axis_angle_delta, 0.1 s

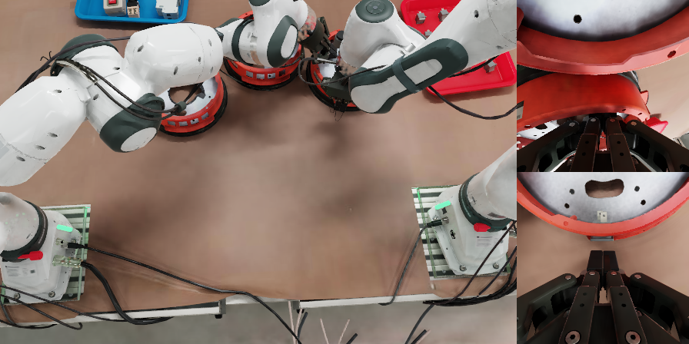R 293 -241 64, 0 0 -100, -35 -94 0, 0. L 470 -240 50, 13 -55 -83, 96 -13 24, 0. Camera -249 8 1085, 34 -2 -94, -7 -100 0

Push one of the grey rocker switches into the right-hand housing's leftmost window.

right position: 0.9 -0.3 0.0; rotation: 0.43 0.73 0.53 0.1; gripper: 0.0
left position: -0.9 1.4 -2.5; rotation: 0.84 0.50 -0.20 2.8; gripper: 0.0
